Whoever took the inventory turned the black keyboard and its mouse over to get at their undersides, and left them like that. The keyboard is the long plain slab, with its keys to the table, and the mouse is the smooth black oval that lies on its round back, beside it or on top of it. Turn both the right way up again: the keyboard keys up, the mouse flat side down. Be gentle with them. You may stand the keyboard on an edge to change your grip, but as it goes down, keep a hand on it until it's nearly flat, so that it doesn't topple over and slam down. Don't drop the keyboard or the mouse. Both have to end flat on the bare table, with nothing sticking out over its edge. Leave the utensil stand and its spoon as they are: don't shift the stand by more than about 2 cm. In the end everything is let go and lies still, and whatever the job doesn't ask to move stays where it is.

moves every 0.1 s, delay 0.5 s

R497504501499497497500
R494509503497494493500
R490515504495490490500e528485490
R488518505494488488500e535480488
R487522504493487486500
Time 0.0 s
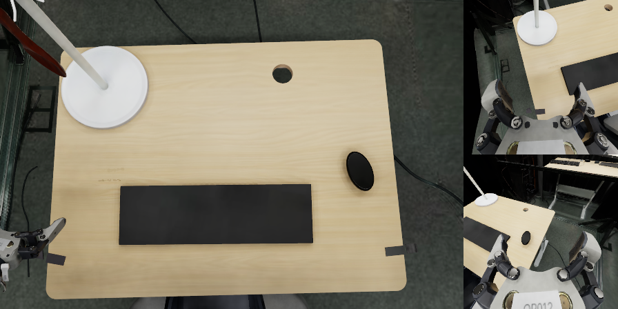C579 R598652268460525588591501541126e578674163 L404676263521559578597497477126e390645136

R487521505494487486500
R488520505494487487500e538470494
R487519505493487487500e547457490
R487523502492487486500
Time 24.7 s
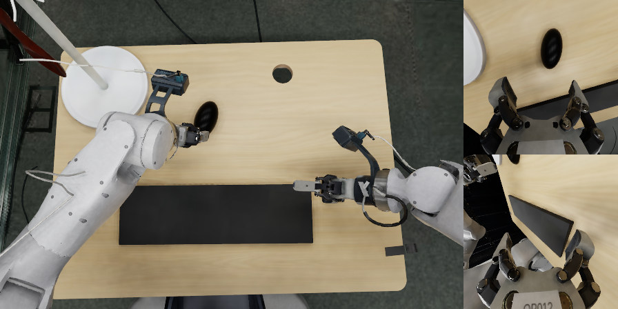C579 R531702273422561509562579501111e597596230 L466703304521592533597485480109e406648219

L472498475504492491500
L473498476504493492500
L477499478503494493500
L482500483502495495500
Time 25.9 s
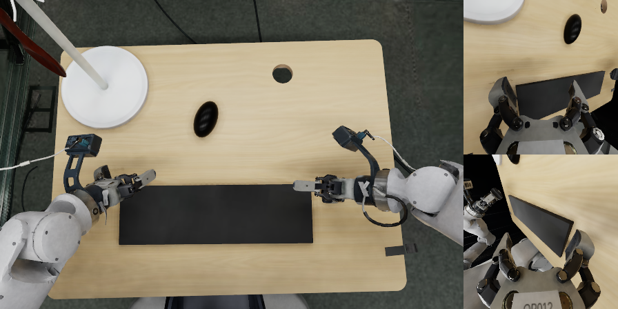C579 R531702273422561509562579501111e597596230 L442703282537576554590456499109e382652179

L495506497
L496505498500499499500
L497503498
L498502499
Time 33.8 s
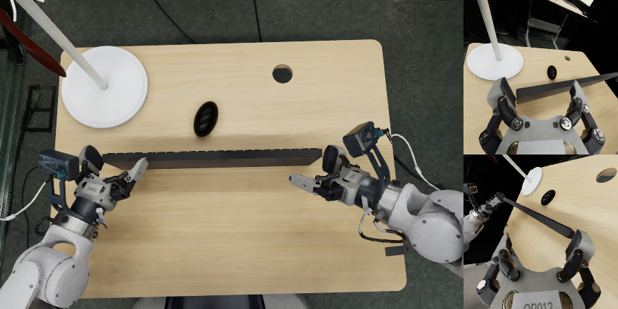C579 R527679282423543547563560550112e604586218 L443678290535524591591466475112e386654162

R492494496 L510496497501502498500
R492494496 L510495497501502498500
R492494496 L509496497501502498500
R491494496 L509496497501502498500
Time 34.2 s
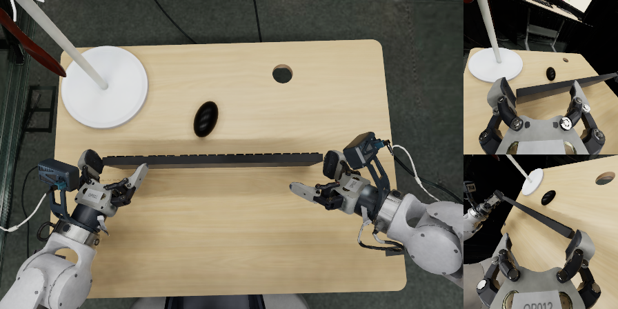C579 R527679280423541549563557552112e605587217 L443678288535521591590468473112e386654160

R491494496 L510496497501502498500
R492494497 L510496497501502498500
R492496483 L510499484501502498500
R492499470500498502500 L511502471501503498500
R491501462499498502500 L511503464500503498500
R491500463499498502500 L511501464
R491499464498498503500e513506483 L512501465500502498500
R491498465498498503500e512506483 L512502466498502498500
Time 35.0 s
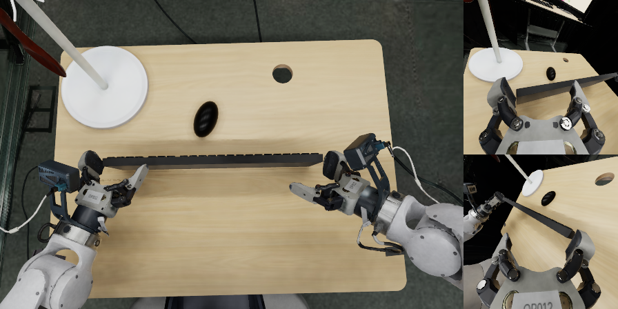C579 R527680278423540550563557552112e607588216 L443678287535519592591467473112e386653158

R491499465495498503500 L512504468495503498500
R491498466493497503500 L512504469494503498500
R490498468491497502500 L512503470492503498500
R490498469490498502500 L512503471490503497500
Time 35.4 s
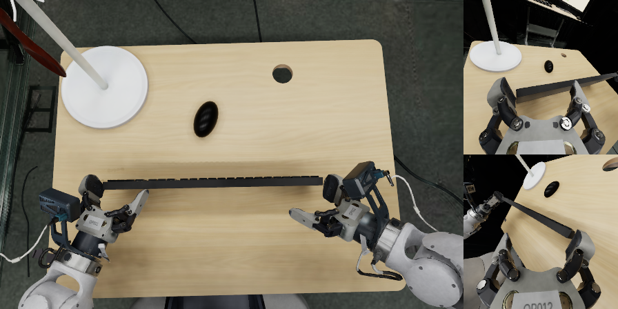C579 R527682266423541550564557552112e610589212 L443681274535519592591468473113e384648149

R490499470489498503500e502495494 L511504473490502497500e499487485
R491500470488498503500e502498494 L511506474490502497500e501489486
R491502473489498504500 L511508476490502497507
R490504475490498503500 L511509477491502497500
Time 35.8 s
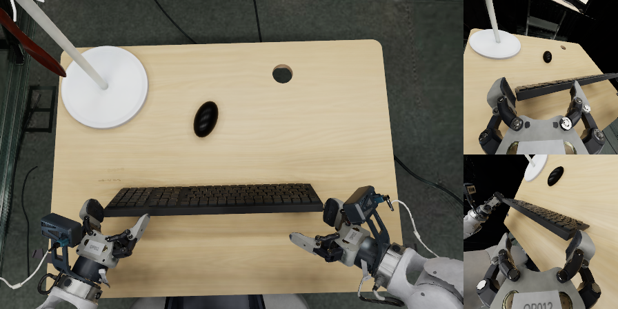C579 R527685255423545546564561547113e612588207 L444685263534528590591466476113e382642143

R490507475489498503500 L511512477491502497500
R490508475489498503500 L511514478490502497500
R491510479489498503500 L511515482490502496500
R492512485490498503500 L511516485490502496500
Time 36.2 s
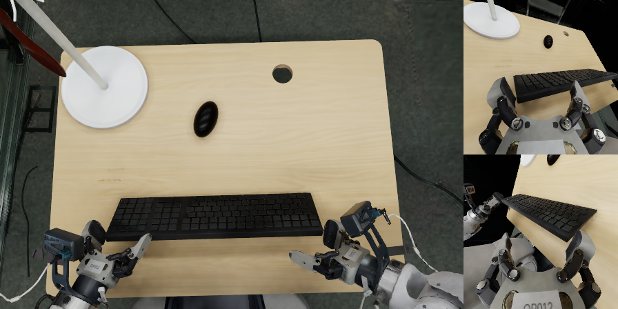C579 R527688246424552539564567537113e612587206 L444689253534541584591462482113e381637138

R492511488490498504500 L510517488490503497500
R492510491489499504500e502514504 L509516491490502497500
R492508494489499503500e500511505 L509514494490502497500
R492507497489499503500 L509513496490502497500
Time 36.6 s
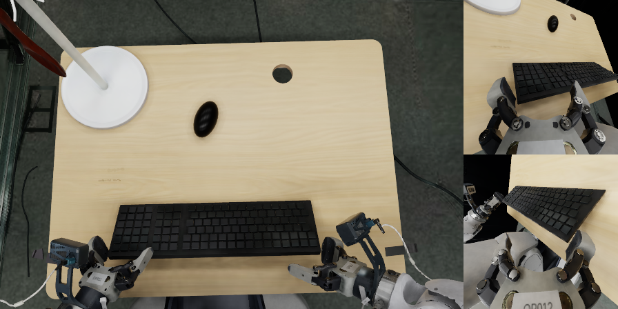C579 R527695238424557531565572526113e612589208 L444697246534553578591459488113e380635137

R492505500489499503500 L508510499490501497500
R492503501489499502500 L508508501489501497500
R492501502491499502500 L509505502491501497500
R492499502493499503500 L509503502493501498500
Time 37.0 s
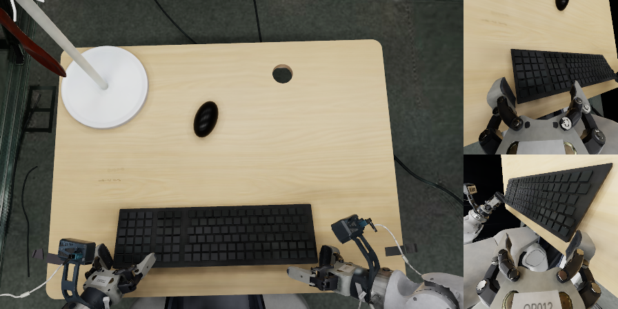C579 R528702235423561521564576515113e611593211 L444706242535564568590457494113e380637139

R494497501497499503500 L508500501497501498500
R495496500 L507498500500501497500
R498496500 L504497498500501497500
R500497500 L501497499
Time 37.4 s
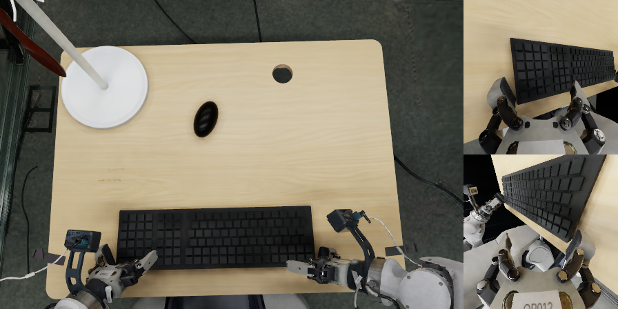C579 R527706236423563512564577502113e609595215 L444711242536574558590456500113e380640143

R503497500 L498497499
R506498500 L495498499
R509497501 L491497499
R512496502 L488495500
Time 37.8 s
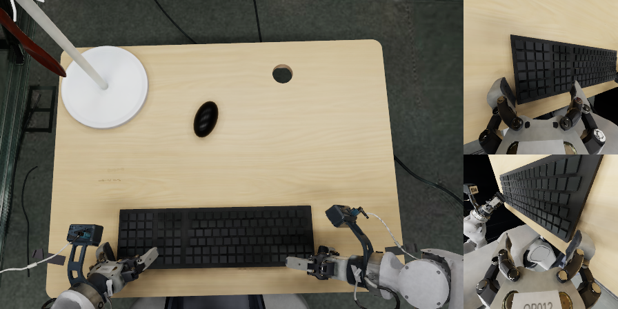C579 R528707236423563510563578500113e609596216 L444712243536575555589455502113e380641145

R512486502e508488484 L487485500
R511477502e507481480 L489476501
R508465503 L492466501e495485492
R507458503 L493459501e496484490
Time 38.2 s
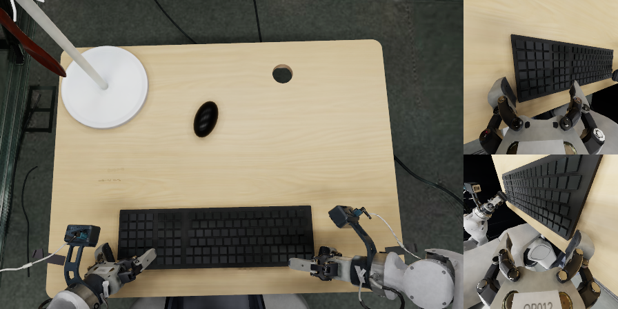C579 R530706235421561509561579500111e610595215 L442711242538575555589454501111e378639144

R505460503 L495459501
R504466502 L495464501
R502481501e498484487 L498480501
R501493501e502496492 L499492501
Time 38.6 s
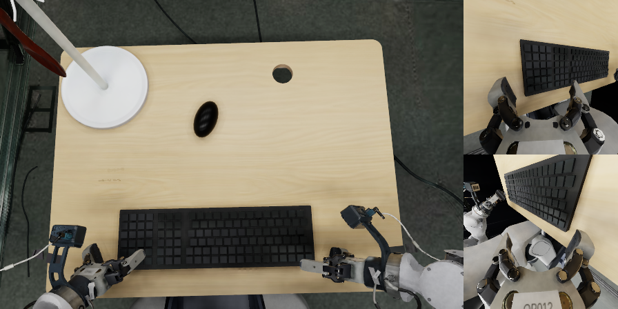C579 R534698235421561509561579500111e610588209 L438703242538575554589454501111e376634142

R500498500
hold
hold
hold
